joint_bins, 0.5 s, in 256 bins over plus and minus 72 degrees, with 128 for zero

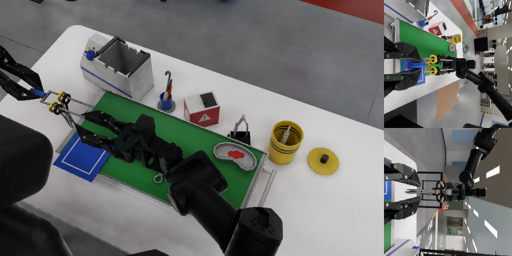R joints -47 -26 87 -76 -50 -28 31, 381 170 180, 1 100 2, 100 -1 2, 25. L joints -25 79 -42 -88 53 -16 -76, 382 281 232, -1 -91 -42, -100 1 -1, 14. Camera -14 -316 1007, 50 23 -83, 42 -91 0

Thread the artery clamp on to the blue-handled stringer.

120 106 126 118 133 132 147 69 128 128 128 128 128 128 128 0
